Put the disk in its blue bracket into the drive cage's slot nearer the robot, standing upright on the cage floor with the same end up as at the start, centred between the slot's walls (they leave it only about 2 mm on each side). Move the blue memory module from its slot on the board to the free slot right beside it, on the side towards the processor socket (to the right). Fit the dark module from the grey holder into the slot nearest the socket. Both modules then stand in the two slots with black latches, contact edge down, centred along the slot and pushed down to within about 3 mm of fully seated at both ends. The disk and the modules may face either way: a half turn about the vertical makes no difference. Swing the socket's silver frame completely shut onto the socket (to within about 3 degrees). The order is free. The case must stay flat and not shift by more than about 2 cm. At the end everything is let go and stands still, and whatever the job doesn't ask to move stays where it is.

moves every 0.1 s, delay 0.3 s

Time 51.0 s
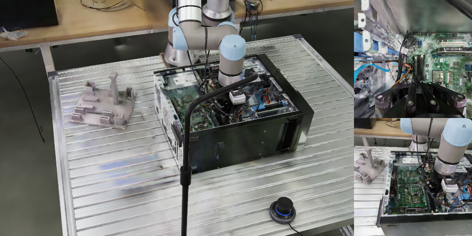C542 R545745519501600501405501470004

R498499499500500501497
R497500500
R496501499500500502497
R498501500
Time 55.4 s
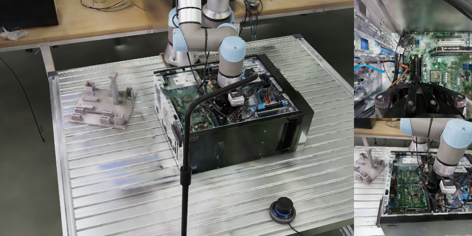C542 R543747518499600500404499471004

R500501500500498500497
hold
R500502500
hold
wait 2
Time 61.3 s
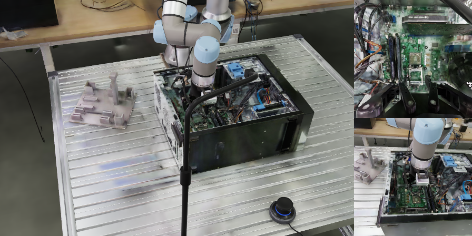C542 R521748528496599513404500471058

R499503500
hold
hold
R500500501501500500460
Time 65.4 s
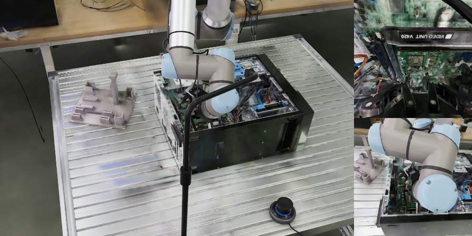C542 R521746526481576562404500471055

hold
hold
hold
hold
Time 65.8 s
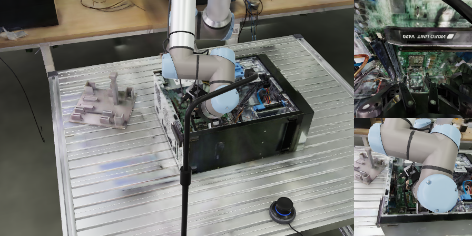C542 R521746526481576562404500471058

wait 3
R499497504496500499500
R498494507492500498500
R495489515484500495500
R494486518480500494500
R495487517482500494500
R497491511488500496500
R498496505495500498500
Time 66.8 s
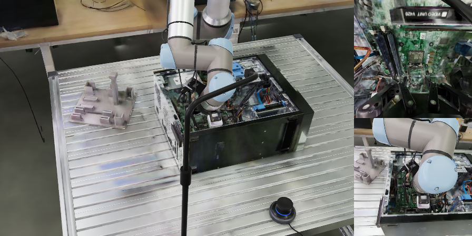C542 R520743530485586548404500470058

R499498502
hold
hold
R500500501500500500469
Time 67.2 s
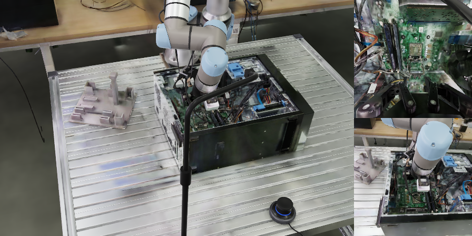C542 R519741532487591539405500470058

R500500501500500500469
R500500501500500500471
R500499500500500500487
hold
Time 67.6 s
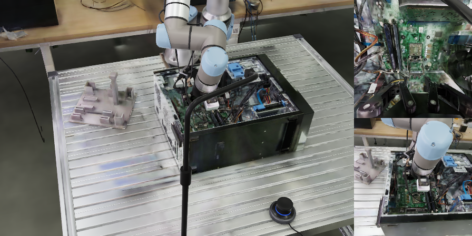C542 R519741532487591539405500470040

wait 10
R501500495497500499500
R503500489495500498500
R506500479488500496500
R509500473484500495500
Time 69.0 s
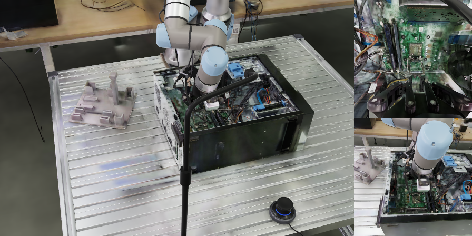C542 R519741532487591539405499470027

R511503469477500493500
R510506468474500492500
R509513472479500493500
R508517474487500496500
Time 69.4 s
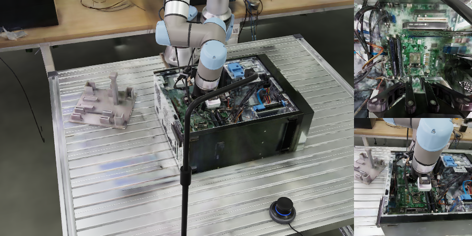C542 R522740523493598520405499470027

R506521482496500498500
R505521488
R503516494
R502511496
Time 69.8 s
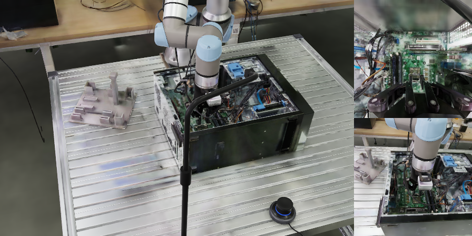C542 R525746513499600500404499470027

R501507498
R501507499
R501505499
R501504500
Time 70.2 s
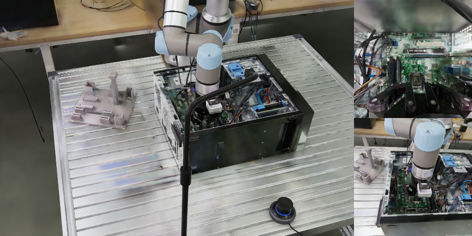C542 R526750511500600500404500470027

R501502501
R501502501
R501502501
R501502501
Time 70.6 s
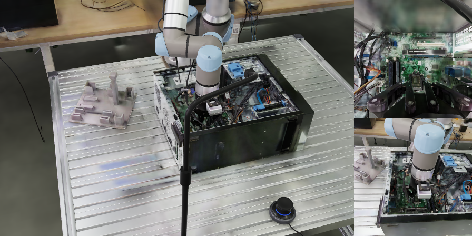C542 R526751511500600500404500470027

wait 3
R500495500
R500489500
R500473500
R499461499
R499450499
R499447499
R499452498
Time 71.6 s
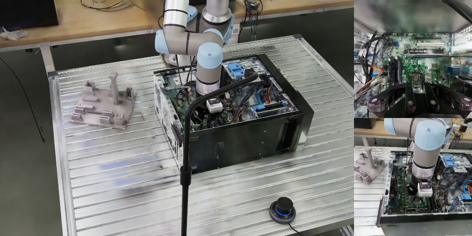C542 R526744511500600501404500470027

R499459498
R499474499
R499481499
R499492499
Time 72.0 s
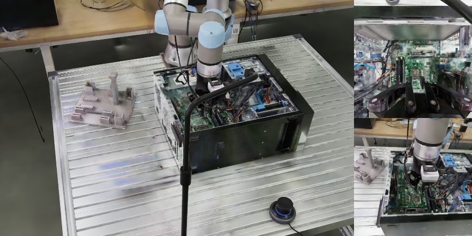C542 R526727511500600501404500470027

R499494499
R499498500
R499498500
hold
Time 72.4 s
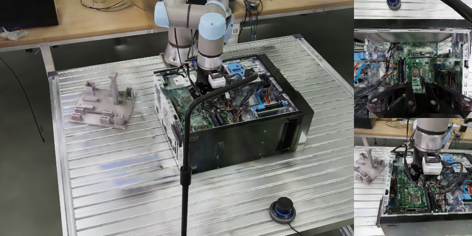C542 R526723511500600501404500470027

hold
hold
hold
hold
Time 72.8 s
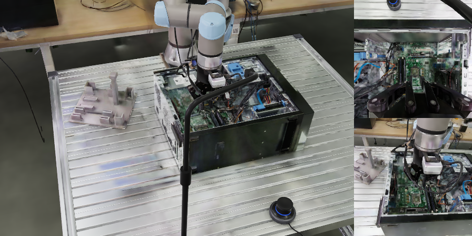C542 R526723511500600500404500470027

hold
hold
hold
hold
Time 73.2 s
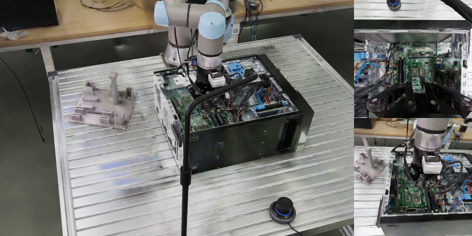C542 R526723511500600500404500470027

hold
hold
hold
hold
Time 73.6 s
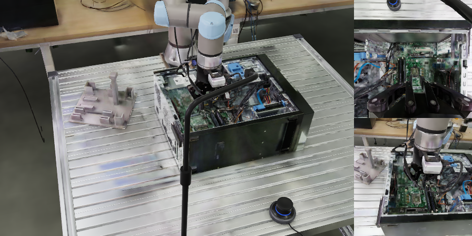C542 R526723511500600500404500470027

done
